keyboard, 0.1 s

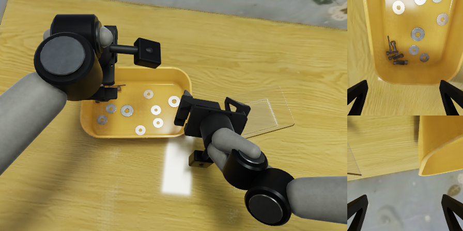R 102 555 201, -4 61 79, -98 -18 8, 89. L -105 520 230, 0 100 0, 5 0 -100, 89. Camera 656, 6 96 28, 100 -6 0

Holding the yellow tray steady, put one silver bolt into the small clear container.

R> a3 f1 q1 x1
